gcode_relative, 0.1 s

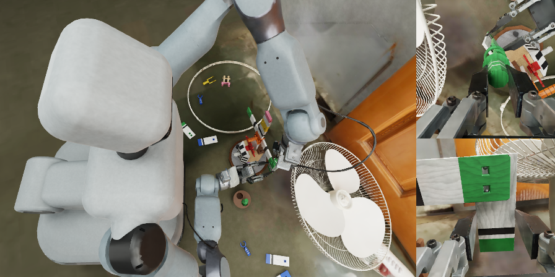R 442 81 272, 96 26 -8, 26 -97 0, 41. L 441 76 420, 5 -1 -100, -94 33 -5, 18. Camera 159 -190 1290, 1 38 -93, 100 -3 0

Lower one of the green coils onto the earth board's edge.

T1 G91 G1 X-1.2 Y2.3 Z-0.3 A0.0 B0.0 C0.0 S0.0
T2 G91 G1 X0.0 Y0.0 Z0.0 A0.0 B0.0 C0.0 S0.0
